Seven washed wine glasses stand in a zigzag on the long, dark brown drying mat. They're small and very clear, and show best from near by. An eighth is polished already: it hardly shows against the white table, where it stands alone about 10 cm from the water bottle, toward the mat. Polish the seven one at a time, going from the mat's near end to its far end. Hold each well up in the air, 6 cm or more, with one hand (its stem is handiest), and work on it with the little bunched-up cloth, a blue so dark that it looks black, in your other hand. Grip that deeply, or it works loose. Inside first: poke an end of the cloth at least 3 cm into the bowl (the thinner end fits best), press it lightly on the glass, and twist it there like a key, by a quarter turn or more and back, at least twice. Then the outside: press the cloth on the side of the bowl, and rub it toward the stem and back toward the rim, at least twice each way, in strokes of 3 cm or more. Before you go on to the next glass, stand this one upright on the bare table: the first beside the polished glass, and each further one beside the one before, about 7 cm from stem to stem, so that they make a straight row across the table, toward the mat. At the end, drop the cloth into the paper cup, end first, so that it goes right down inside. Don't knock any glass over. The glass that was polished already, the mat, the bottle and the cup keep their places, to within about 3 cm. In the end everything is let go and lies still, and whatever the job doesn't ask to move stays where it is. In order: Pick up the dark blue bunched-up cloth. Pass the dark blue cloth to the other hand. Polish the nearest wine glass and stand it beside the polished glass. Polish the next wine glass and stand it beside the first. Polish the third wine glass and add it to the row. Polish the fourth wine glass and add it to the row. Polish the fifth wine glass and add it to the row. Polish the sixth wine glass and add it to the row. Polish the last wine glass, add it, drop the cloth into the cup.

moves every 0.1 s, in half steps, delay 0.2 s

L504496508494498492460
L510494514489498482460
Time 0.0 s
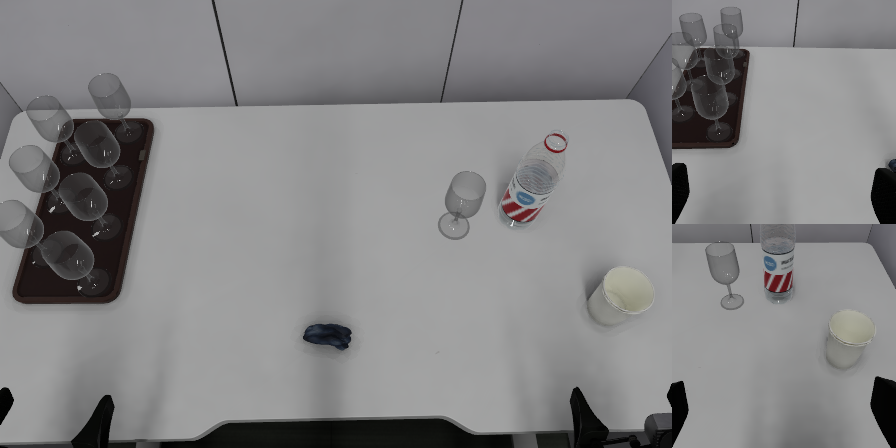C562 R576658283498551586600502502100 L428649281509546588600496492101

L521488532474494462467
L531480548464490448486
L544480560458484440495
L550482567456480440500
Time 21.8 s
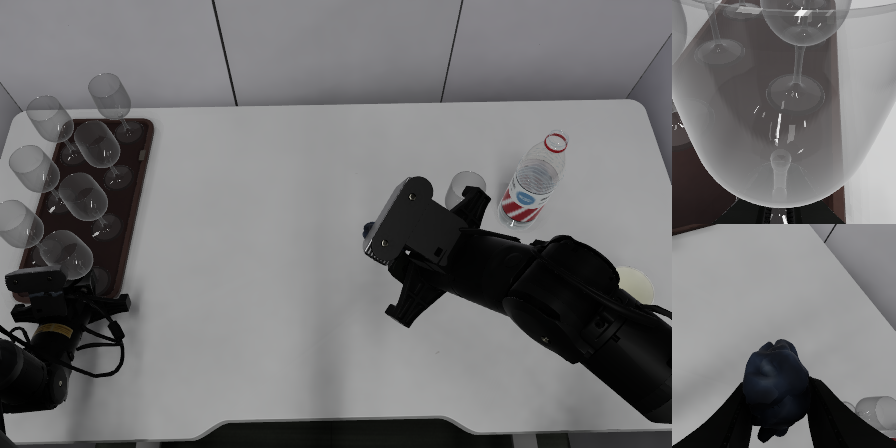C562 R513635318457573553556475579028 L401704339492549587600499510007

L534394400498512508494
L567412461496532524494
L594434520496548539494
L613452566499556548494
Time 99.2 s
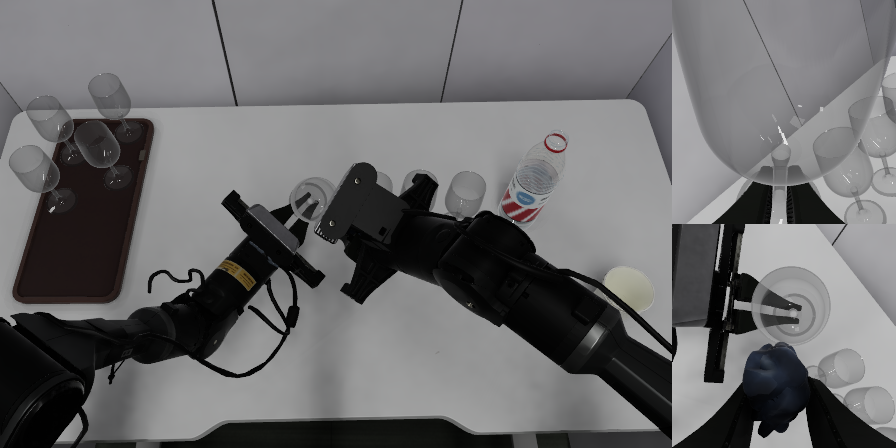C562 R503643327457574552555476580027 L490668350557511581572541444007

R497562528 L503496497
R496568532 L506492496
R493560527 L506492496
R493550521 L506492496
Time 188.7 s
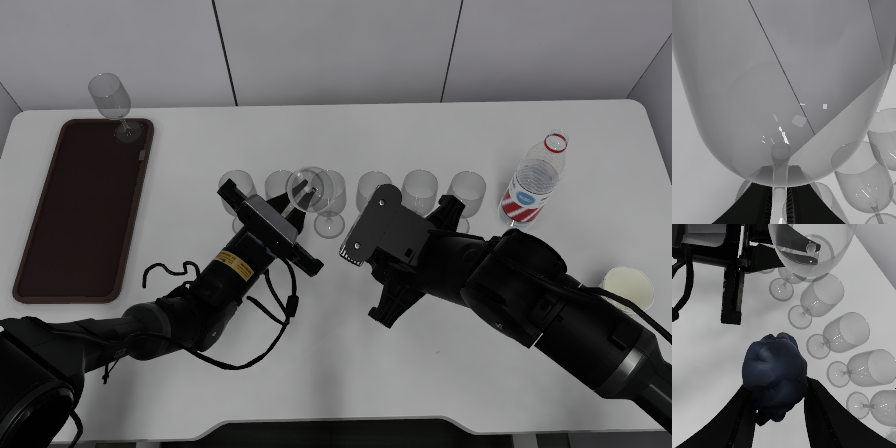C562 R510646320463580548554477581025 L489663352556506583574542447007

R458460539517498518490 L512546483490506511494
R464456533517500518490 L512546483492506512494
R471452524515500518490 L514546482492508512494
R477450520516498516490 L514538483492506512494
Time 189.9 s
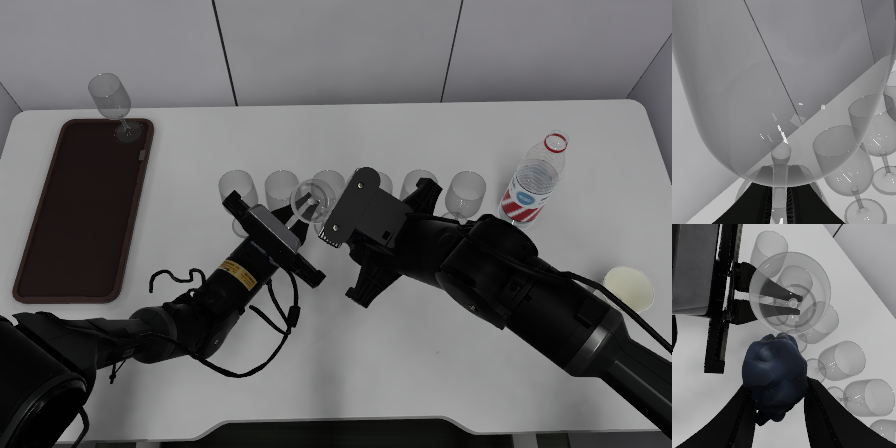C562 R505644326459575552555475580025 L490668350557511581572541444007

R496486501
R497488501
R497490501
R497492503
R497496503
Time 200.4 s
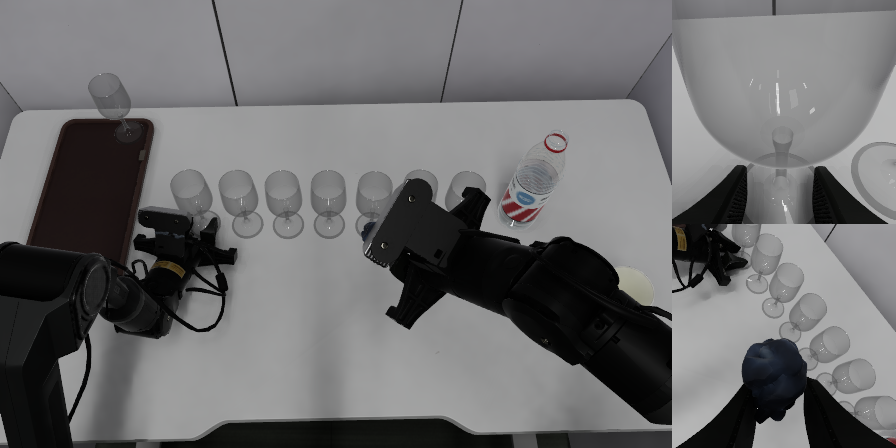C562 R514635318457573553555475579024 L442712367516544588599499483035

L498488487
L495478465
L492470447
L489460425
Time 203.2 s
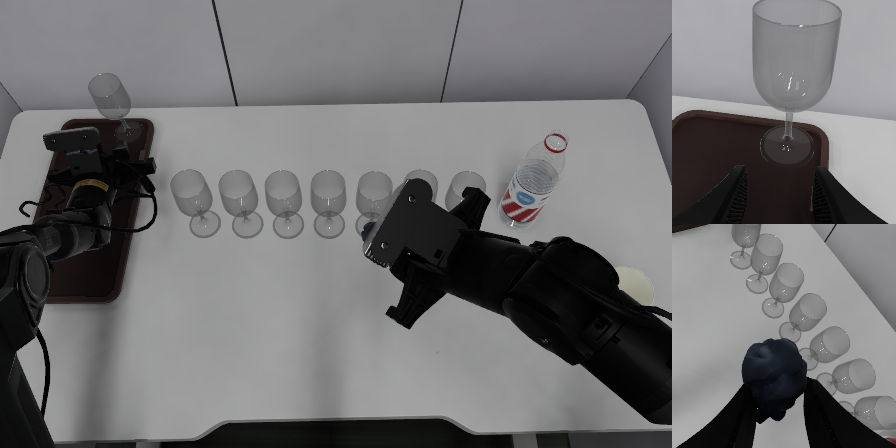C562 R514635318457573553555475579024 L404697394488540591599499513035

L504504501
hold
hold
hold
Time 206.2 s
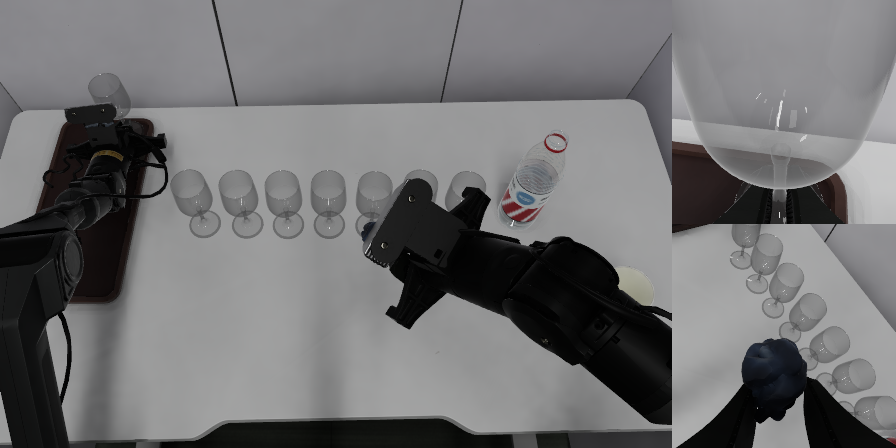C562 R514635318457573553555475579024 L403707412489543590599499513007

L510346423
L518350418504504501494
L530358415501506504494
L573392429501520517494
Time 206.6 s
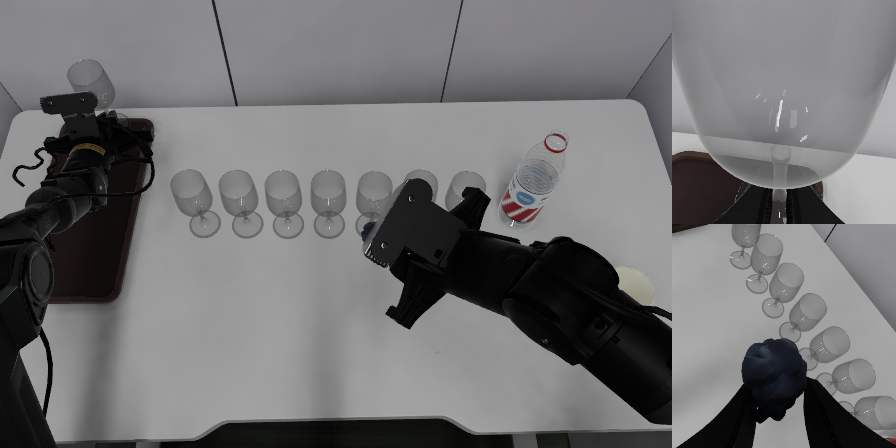C562 R514635318457573553555475579024 L404683400489542590599499513007

L615422443501534530494
L646452452502544539494
L656468454503548543494
L653474449506550546494
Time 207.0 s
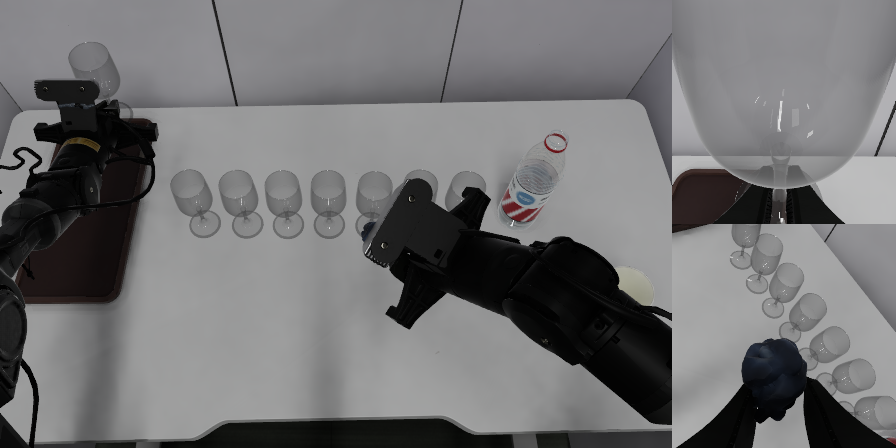C562 R514635318457573553555475579024 L420668390498540592599512497007

L650474445511550545494
R497506503 L646478438515550545494
R496512507 L644480433519552544494
R492520512 L638488423524552543494
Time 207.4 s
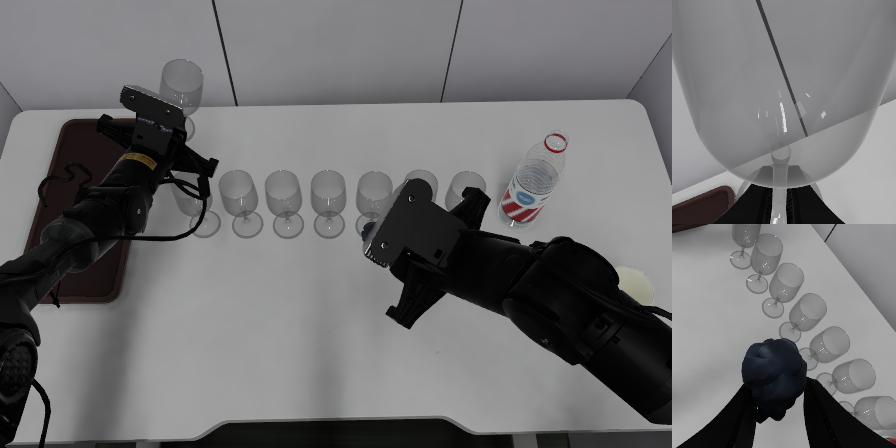C562 R513635318457573553555475579024 L447666381516540590587537468007

R489528515 L636494416526554542494
R491528514 L631500408528554543494
R494522513 L628504403530556543494
R498514508 L609504409530550537494
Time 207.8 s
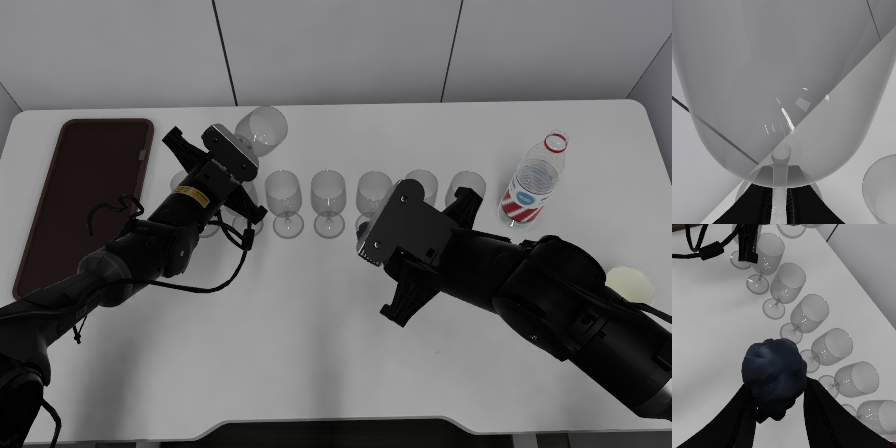C562 R512638319457573553555475580024 L468667369533538587566557451007

R500508506 L592504416528546530494
R501506504 L562498438523532520494
R501506503 L542494455518522514494
R501506503 L520488477513512506494
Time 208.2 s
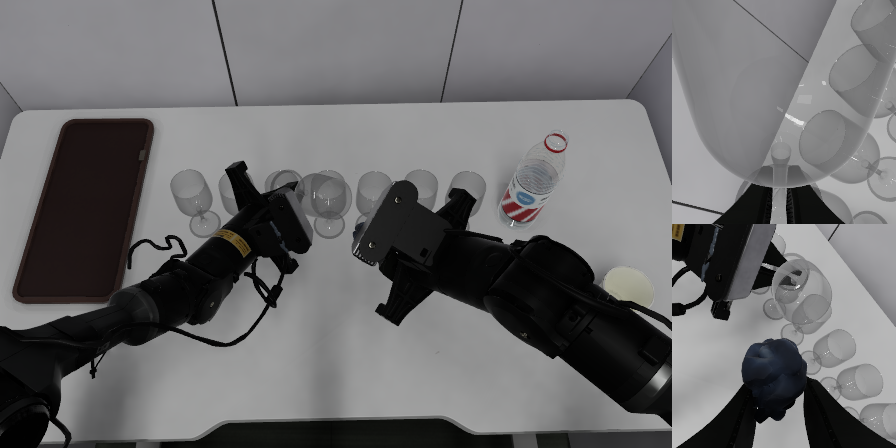C562 R511640320457573553555475580024 L487670353551536579534576444007

R501506503 L507486490508506501494
R501504503 L501486496505502497494
L501486498
L501486498
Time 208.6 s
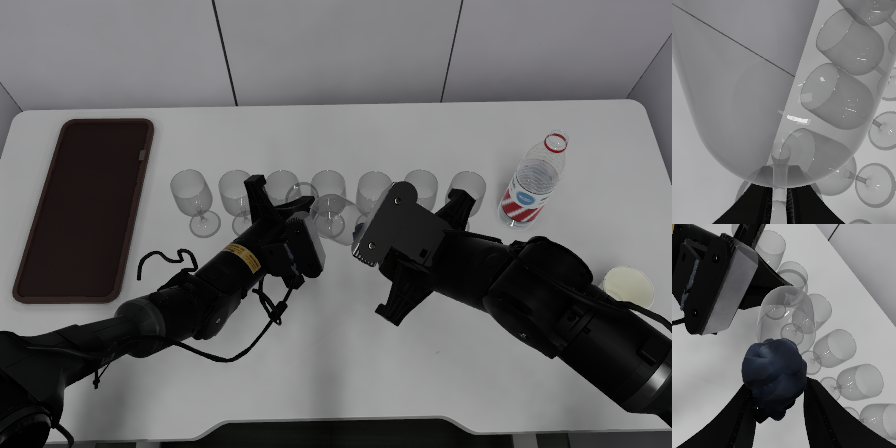C562 R511640320457573553555474580024 L490671350553535577528579445007

L501486498
L501490498
L499494497
hold
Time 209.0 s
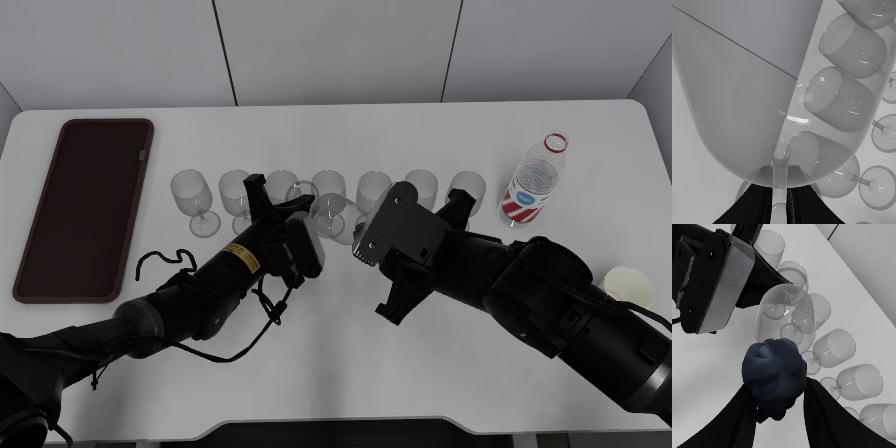C562 R511640320457573553555474580024 L490669350554533578529579446007

hold
hold
hold
R493504510
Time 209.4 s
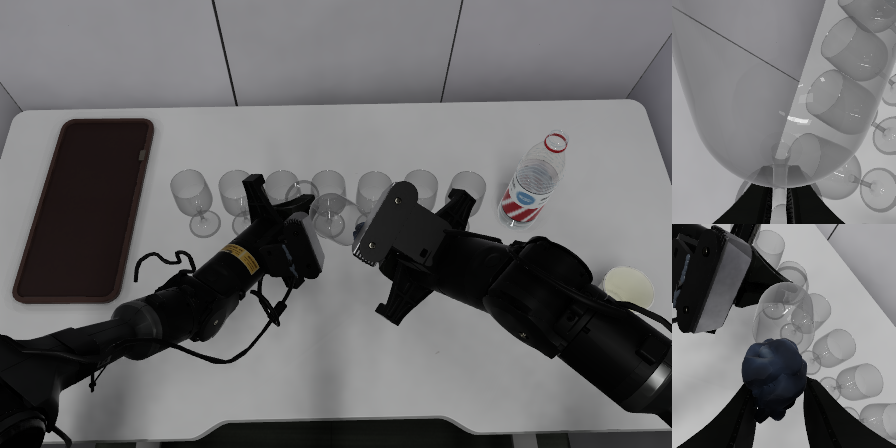C562 R511640320457573553555474579024 L490669350554533578529579446007

R487510521
R474524536
R464532545
R467540538
R474544527
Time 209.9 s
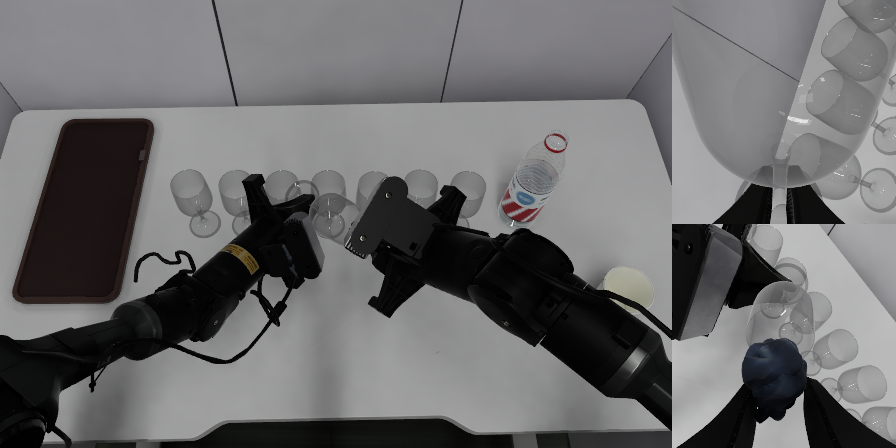C562 R509645325459574553556475579024 L490669350554533578529579446007

R488536511
R497530501
R503520497
R504514495 L501498503
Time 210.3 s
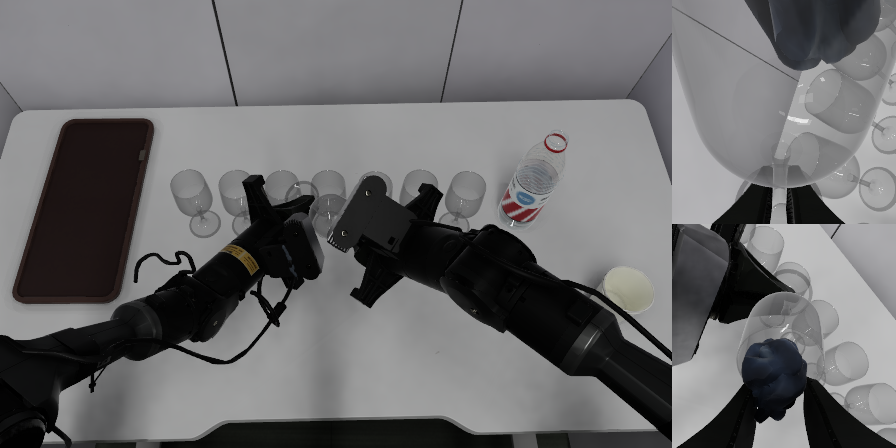C562 R505651329457572554555474579024 L490669350554533577528579446007

R504510495 L501496503
R504510493 L501496503
R506508494 L501498503
R506508494 L501498503
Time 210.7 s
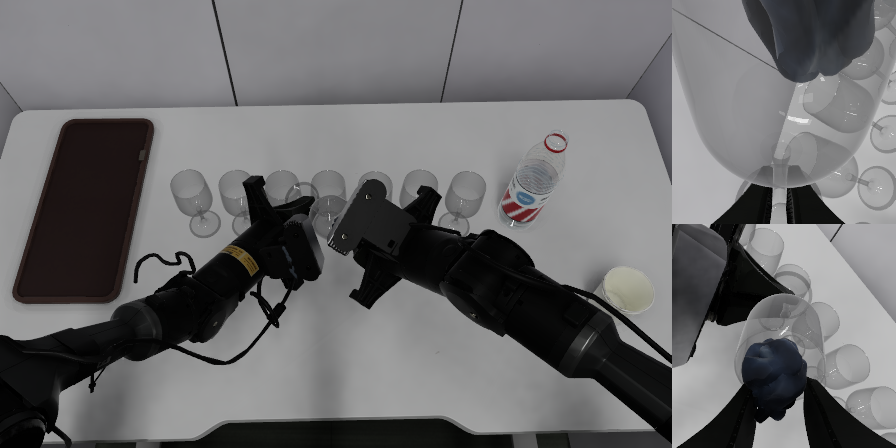C562 R506652329456572554555474579024 L490669349554533577527580446007

R504508493 L501496503
R504508495 L501498503
R504508495
R504506495
R504506495
R503506497 L499498504
R501504496 L499498504
R501504498 L499496502
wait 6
R501504498480528523490
R501504496462556545490
R499506496445586566490
R498506493437600578490
R498508493431608583490
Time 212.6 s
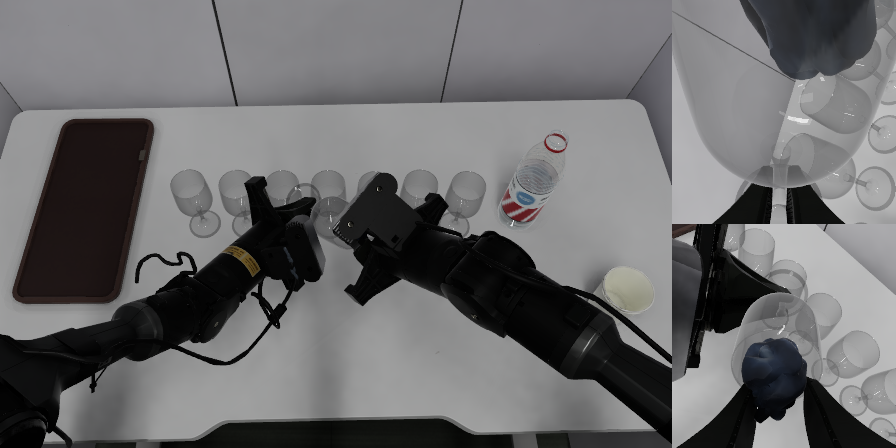C562 R506652329456572554576497565024 L490670349554534577527579446007

R498508493431608585490
R499506496431608585490
R495504496431608585490
R496502499435602578490
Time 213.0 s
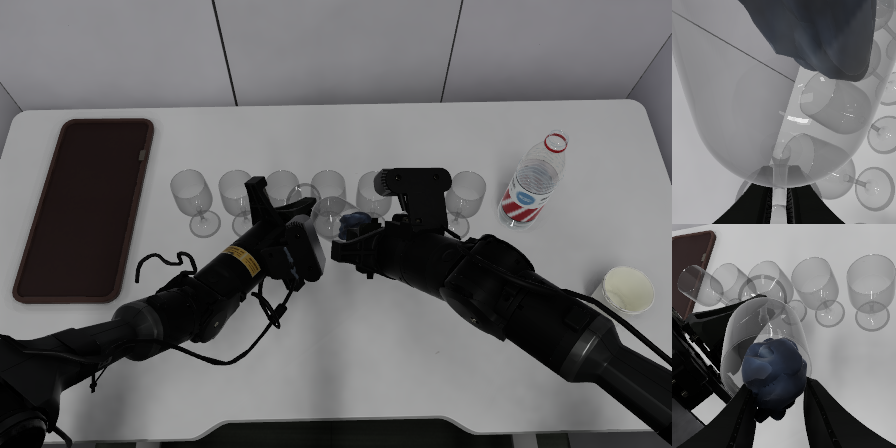C562 R505652328456571554586552502024 L490670349554534577528579445007

R496500501439594573490
R499504502477534524490
R504508501514476477490
R504510501544428441490
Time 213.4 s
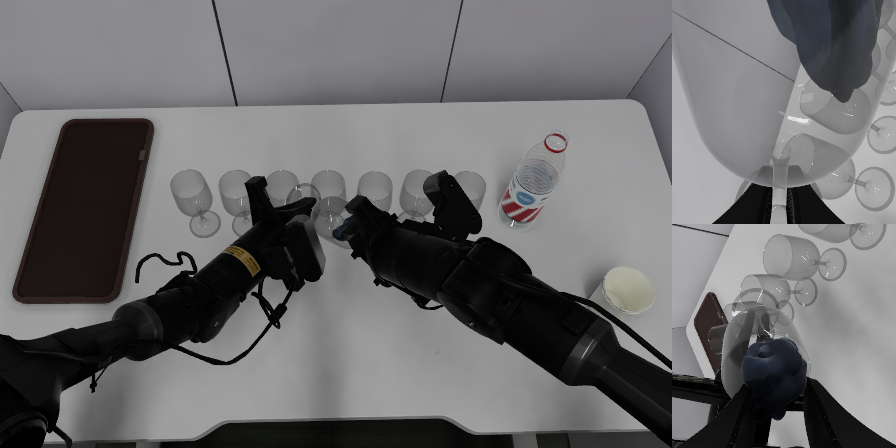C562 R504652327455571555548571448024 L490670349554534577528579445007

R506512502559404422490
R506510502566396414490
R506508502566392414490
R507506504566392412490
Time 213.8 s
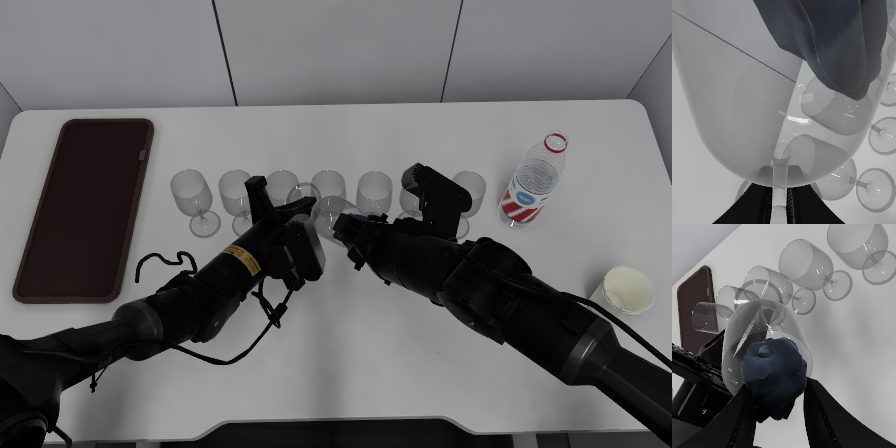C562 R504652327455571554584554499024 L491669349554534577528579446007

R508506507568392413490
R506504506562400419490
R506504506558408424490
R505506504519468473490
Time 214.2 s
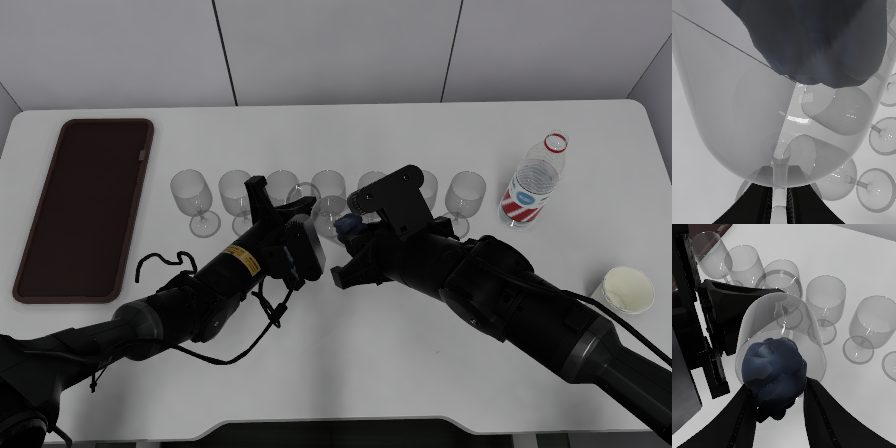C562 R505652328455571554577500563024 L491669349554533577528579446007

R506508502482526517490
R504508499451576556490
R503510497436598574490
R499510496431606583490
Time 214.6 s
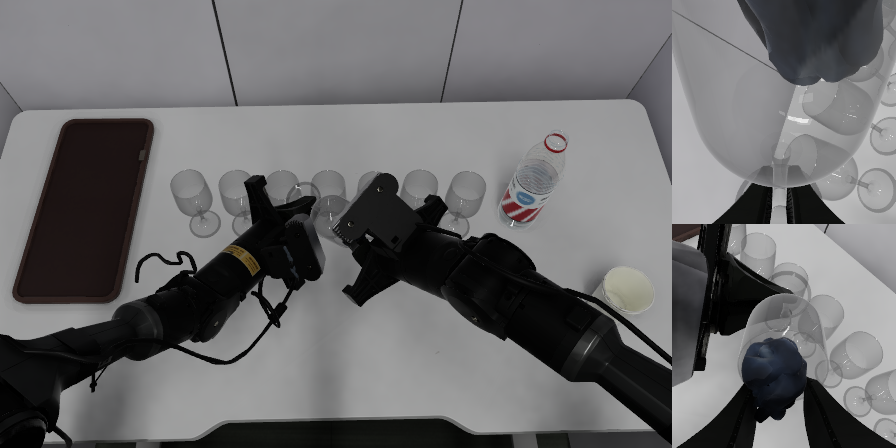C562 R505652328456571554576498565024 L490669350554533577528579446007

R499510496429608582490
R497508495429608582490
R496506494431608585490
R496504499432602579490
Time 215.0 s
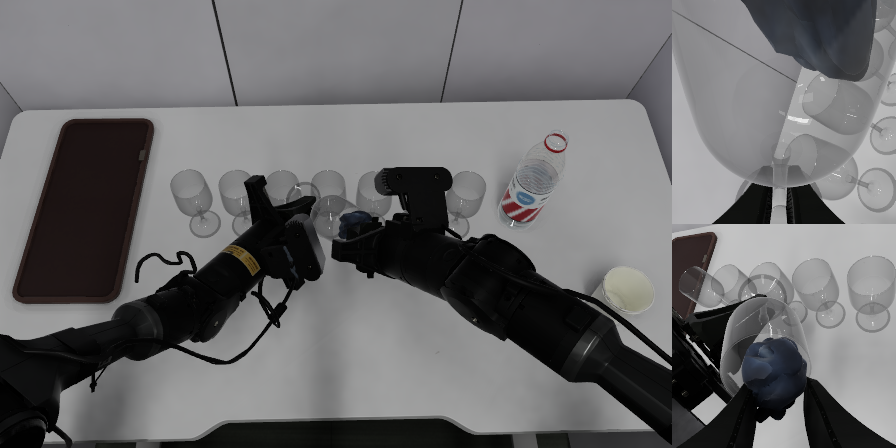C562 R505652328456571555588546511024 L490669350554533577528579446007

R497502501439594573490
R500504500478532522490
R503510499513476479490
R504512499545428439490
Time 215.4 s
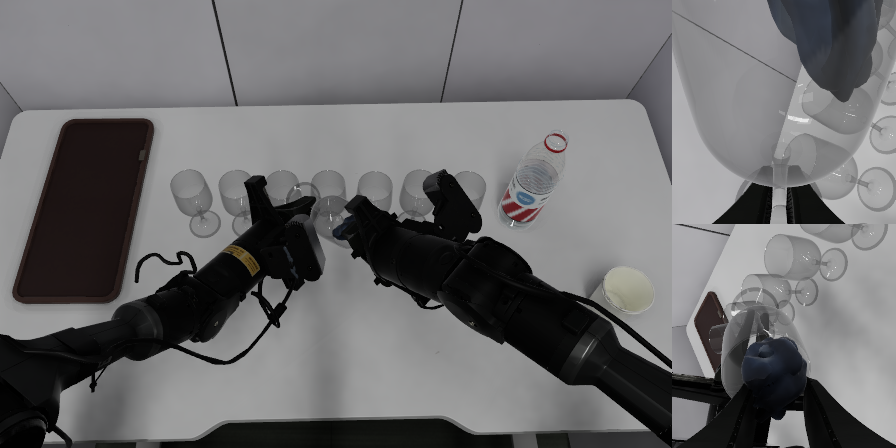C562 R504652327455570555548571448024 L490669349554533577527580446007

R506512500559406422490
R506510502566396414490
R507508504568392413490
R507506504569392411490
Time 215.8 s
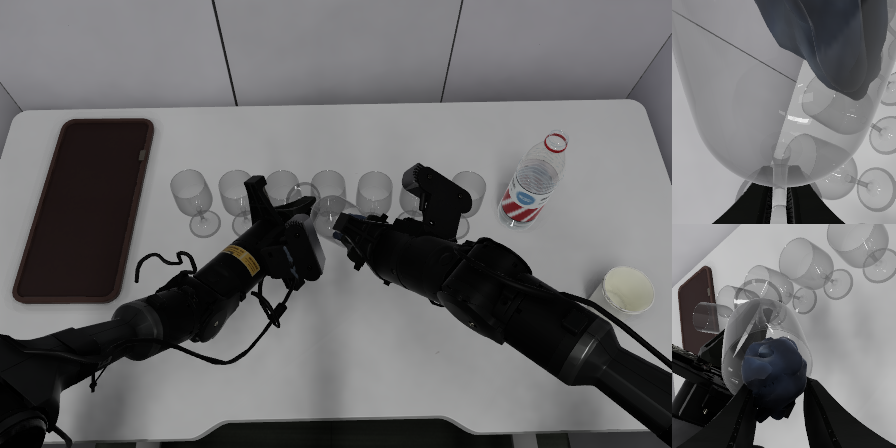C562 R504652327455571554584555498024 L490669349554533577528579446007

R508504507569392411490
R506504506562400417490
R506502506559406422490
R506504506537440451490
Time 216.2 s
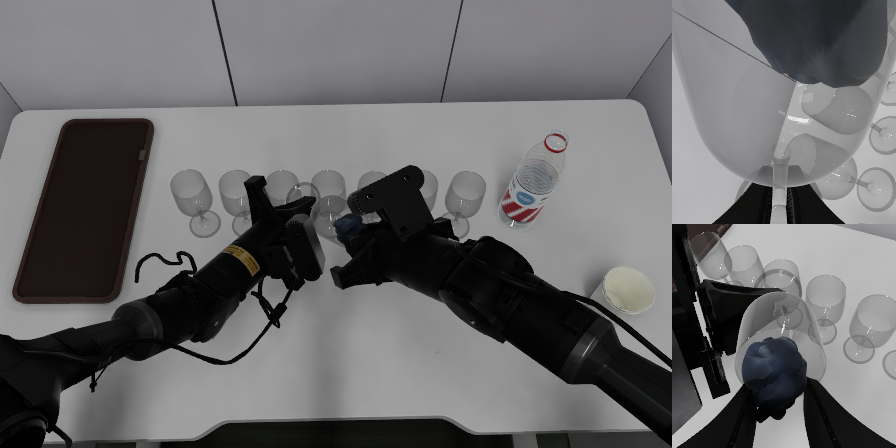C562 R505652328455571554578501563024 L490669349554533577528579446007

R505504504517470474490
R505504504503492490490
R505504504
R503504503
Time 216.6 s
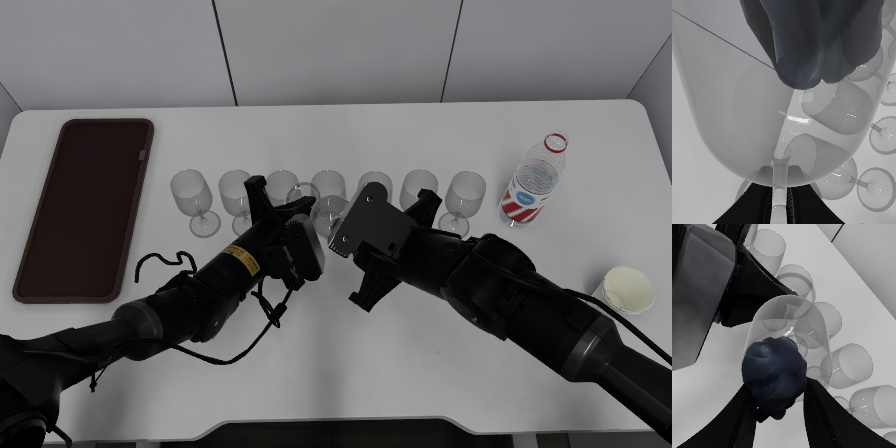C562 R505652328456571554556475579024 L490669349554533577528579446007

R503504503
R503504503
R503504503
R501504503
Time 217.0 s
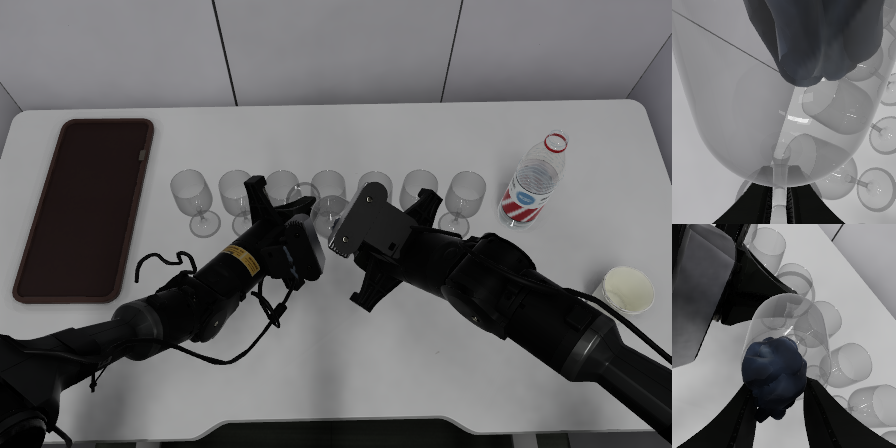C562 R505652328456572554556475579024 L490669349554533577528579446007

hold
hold
R504480495
R507458490
R515444480
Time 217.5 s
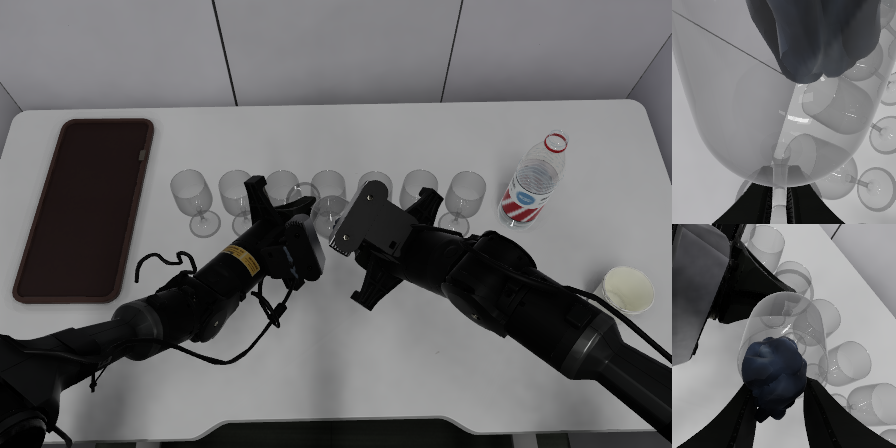C562 R506652328457573554556475579024 L490669349554533577528579446007

R521434469 L500502500499500497494
R520432464 L500504500495498488494
R515434467505498504490 L500506500493496481494
R505446472506498506490 L500510500489494463494
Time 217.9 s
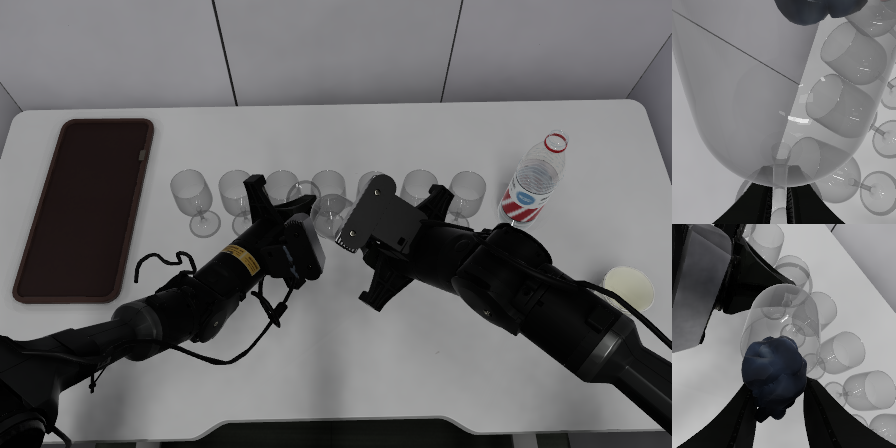C562 R509646325459575552556476579024 L491668350555531577530579447007

R499460477504498506490 L496516499482490450494
R494472486505500504490 L496520499478488438494
R484466497508500507490 L505524491478492438494
R474466510513498513490 L508536488479498453494
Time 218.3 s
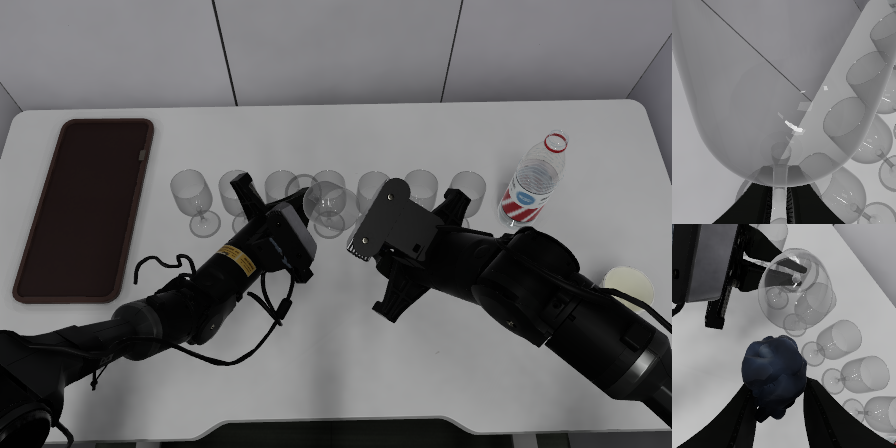C562 R512644320462578549555476580024 L490664352556517581556563447007

R468468521512498514490 L509540486481500469494
R462470528514498515490 L509542486485502487494
R458470533516498516490 L509542486489504501494
R458464533515498518490 L507544485491504508494
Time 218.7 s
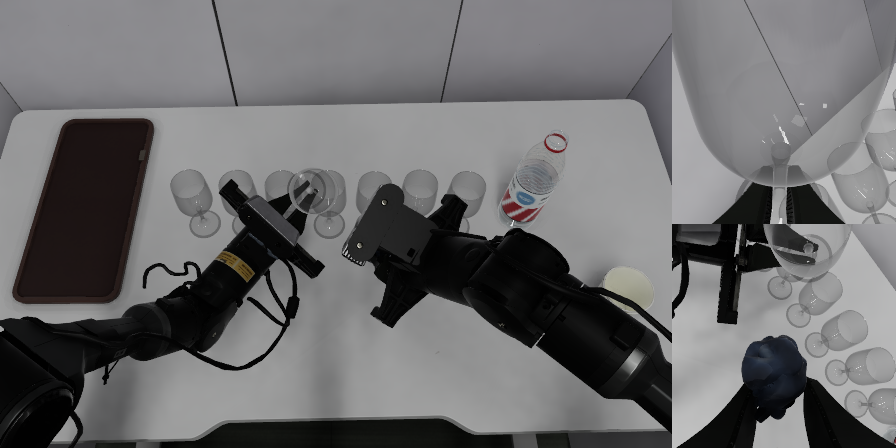C562 R511646321464580548554476581024 L490663352557506582573542446007

R460462533515498518490 L507544485491504510494
R466456527515498518490 L507546485490504511494
R472454521515498518490 L506546487492504512494
R476450517515498518490 L508540488492504512494
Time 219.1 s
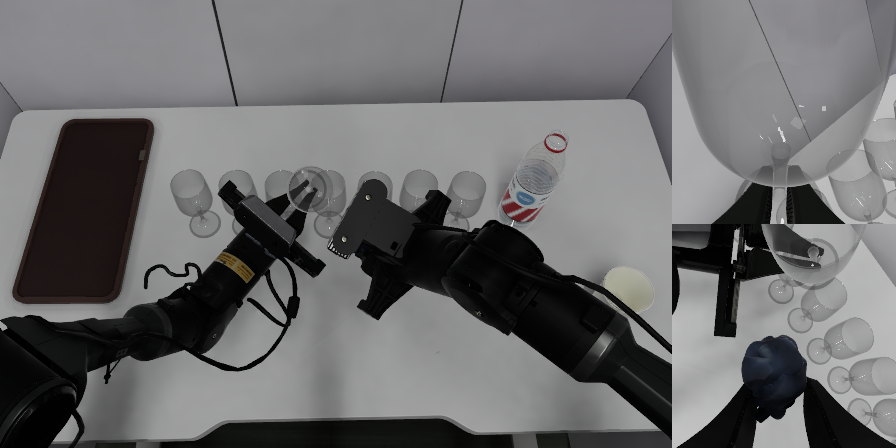C562 R508648324464580548554476581024 L490663352557506582574540446007

R476450515515498518490 L507526490495504509494
R476450515515498518490 L506514494498502506494
R477452514515498518490 L503508497
R480458510514498515490 L503504499
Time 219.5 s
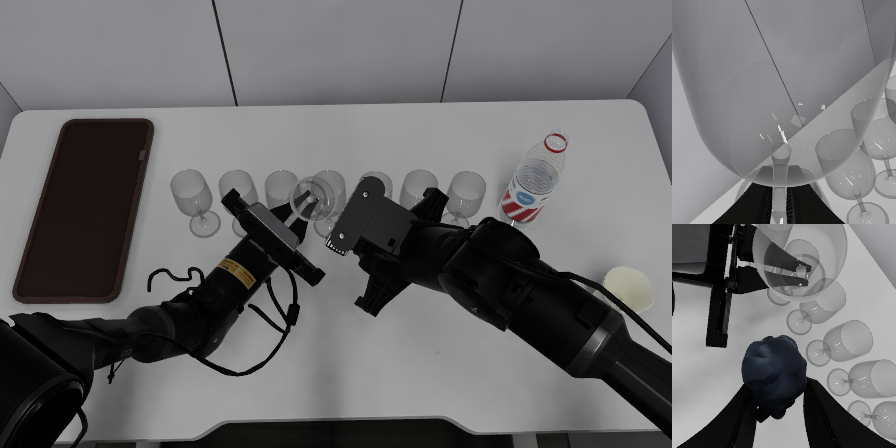C562 R507647324463579549554476580024 L490667350557511581572542444007

R487470506510500509490
R493480502506500506490
R498488499
R499490502
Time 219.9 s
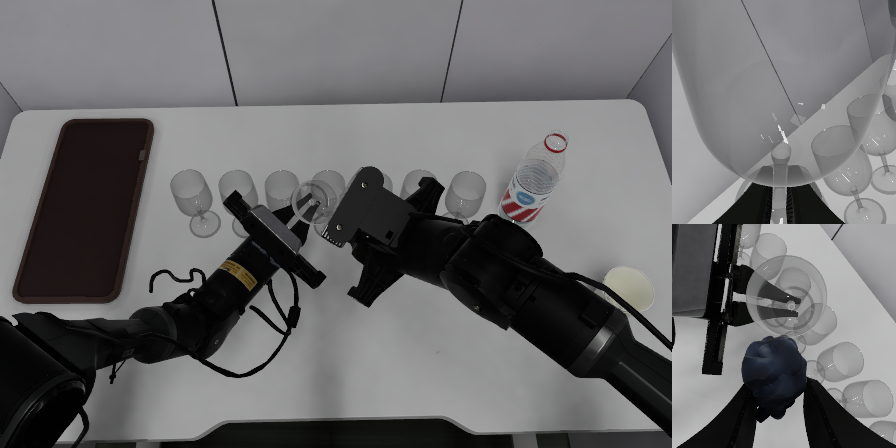C562 R505644326459575552555475580024 L490668350558511581571542444007

R497494501
R497496501
hold
R498508506
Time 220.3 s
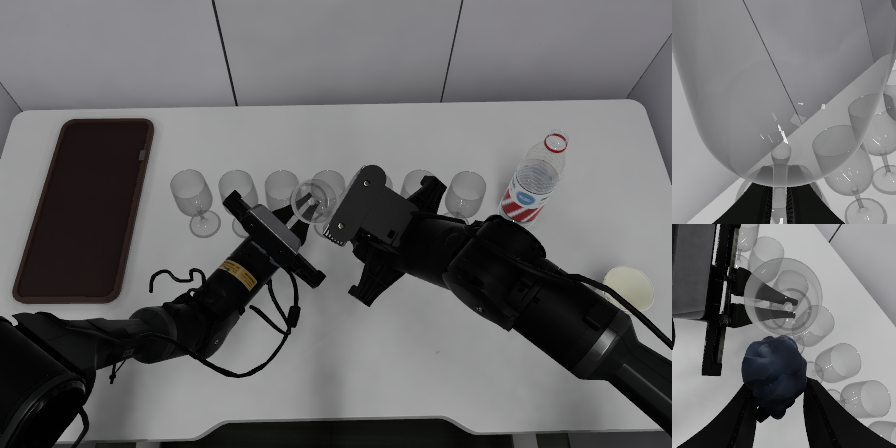C562 R505643326458574553556475579024 L490668350557511581571542444007

R497518510
R497536516
R498552520
R498562527 L505500497
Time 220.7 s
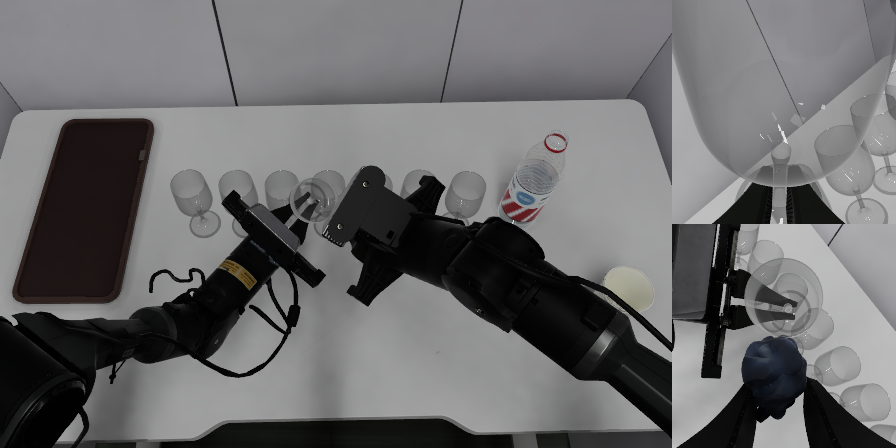C562 R505644327457573554556474579024 L490668351557511582572541444007

R497566530 L503500497
R496556524 L503498497
R496546520 L503498497
R496518507 L503500497
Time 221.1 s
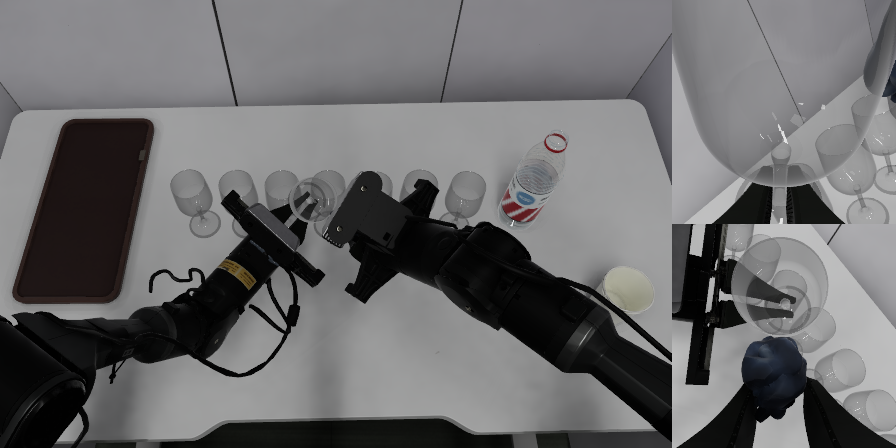C562 R504651331457572555556474579024 L490668351557511582572541444007

R494498500
R497476489
R500460479
R502448473
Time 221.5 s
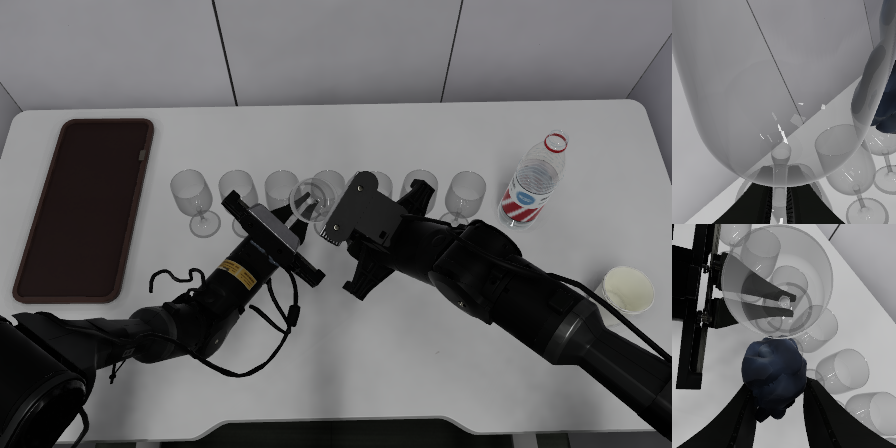C562 R504652331458573554556474579024 L490668351557511582572541444007

R503440470
R502448473
R502456480
R502490494
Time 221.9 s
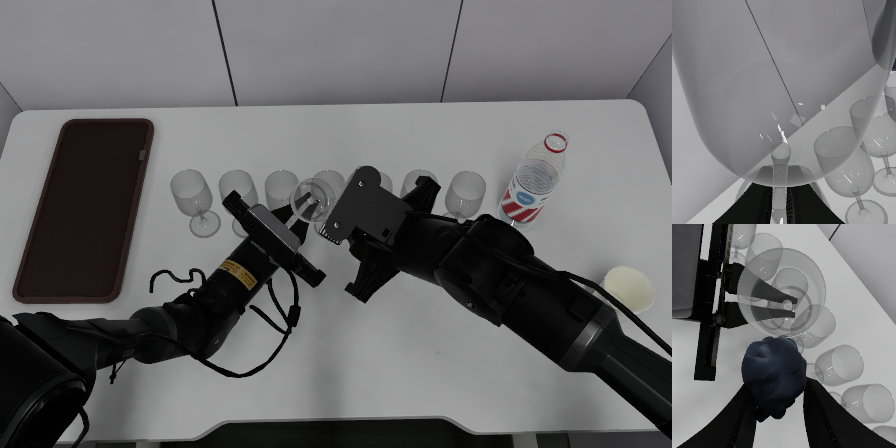C562 R505644327459574553556475579024 L490668350557511581572541444007

R501520509
R498542518
R497554522
R495560528
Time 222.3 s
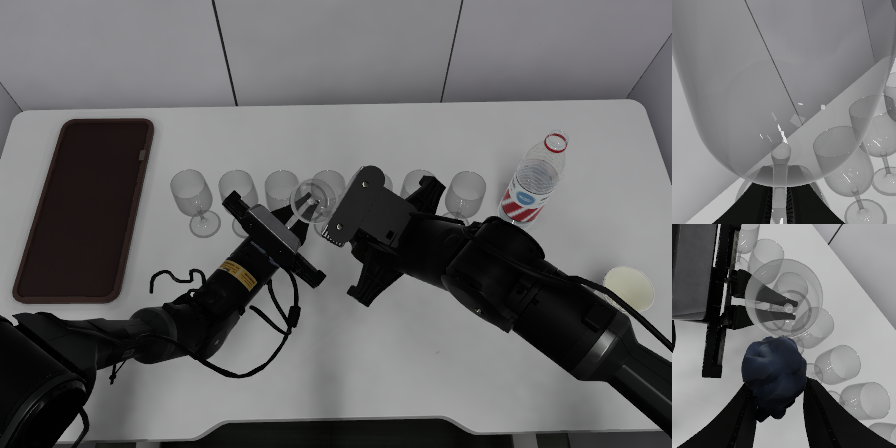C562 R505644326458573554556474579024 L490668350557511581572541444007

R495562530
R494554525
R493542521
R493516508
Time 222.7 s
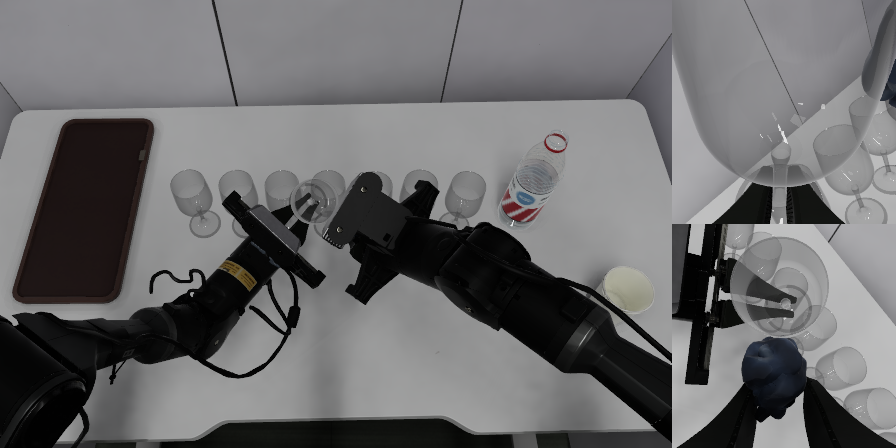C562 R504652330457572554556474579024 L490668350557511581572542444007

R493494502
R497476491
R499462483
R499454477
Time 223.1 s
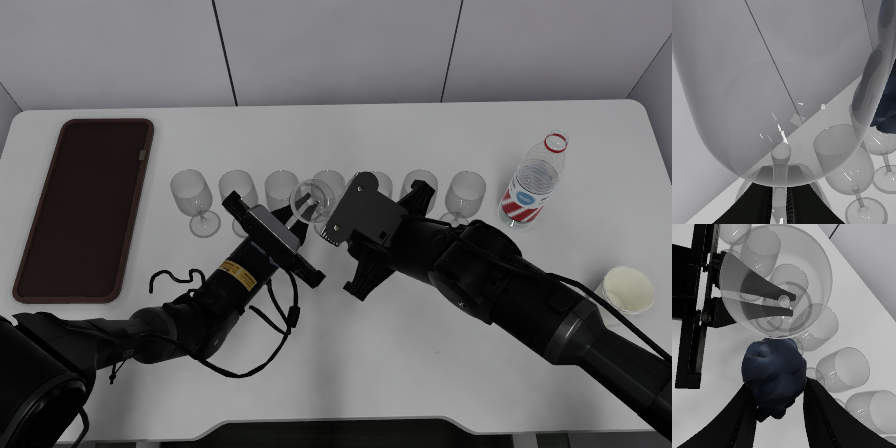C562 R504652331458573554556474579024 L490668350557511581572542444007

R500448475
R501454477
R502464482
R501476490
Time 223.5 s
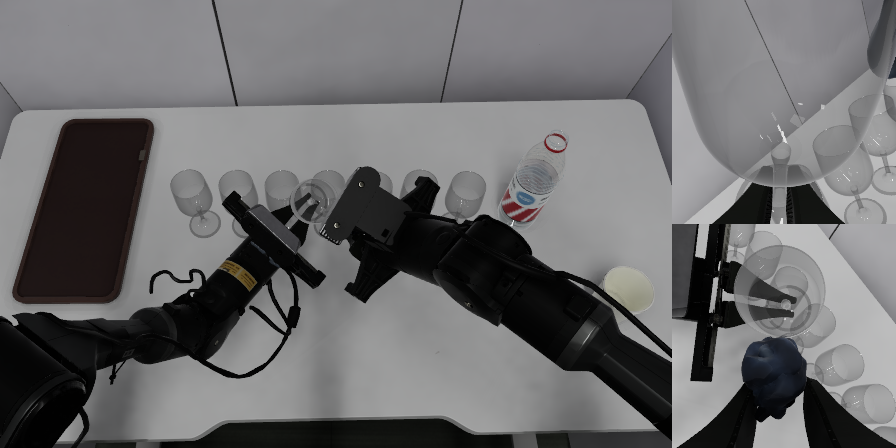C562 R505646328459574553556475579024 L490668350557511581572541444007

R499486496
R499492497
R498492499
R498492499
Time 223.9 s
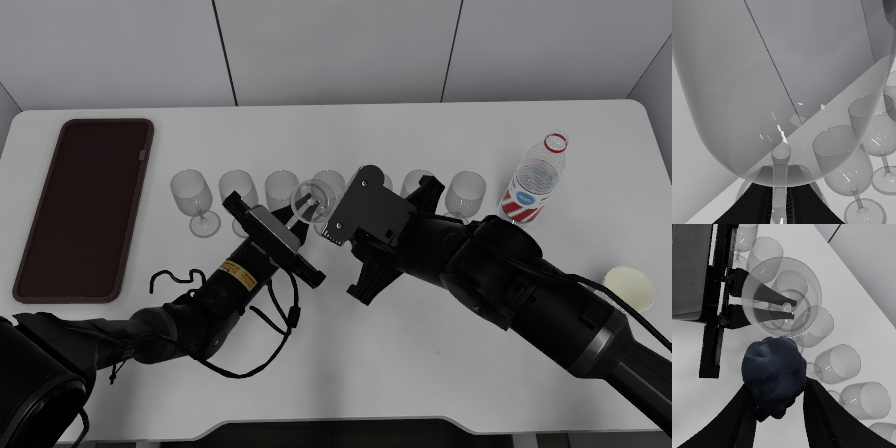C562 R505643326458574553556475579024 L490668350557511581572541444007

R498494499
R498494499
R498496499
R498496499
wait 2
R505494491 L492490499
R514490483 L484480497
R533478469 L439480506490492497494
